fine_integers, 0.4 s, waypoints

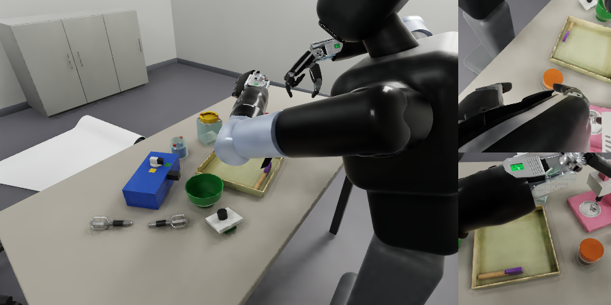R 271 -212 159, -37 59 -72, 84 55 2, 60, tips 1 5 146, -9 81 135, -10 40 76, -28 43 76, -45 48 72. L 426 -171 161, 31 -80 -50, 93 37 -1, 40, tips -21 11 142, -11 67 128, 0 49 79, 16 48 69, 34 54 70. Camera -32 591 496, 49 -67 -56, -81 -59 0
27114,-21228,15935,-11449,-21371,-4848,6046,129,500,14625,-863,8122,13486,-1029,4020,7566,-2796,4339,7585,-4532,4773,7224,42566,-17093,16117,12221,18084,-7121,4026,-2060,1113,14153,-1061,6651,12826,36,4901,7921,1625,4801,6892,3430,5448,6958

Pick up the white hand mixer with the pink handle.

27113,-21230,15928,-11459,-21365,-4840,6632,129,510,14624,-863,8056,13479,-1030,4018,7571,-2793,4342,7576,-4532,4773,7224,43169,-18549,15303,12212,18069,-7101,4515,-2060,1103,14155,-1061,6654,12827,35,4904,7917,1625,4801,6892,3430,5448,6957
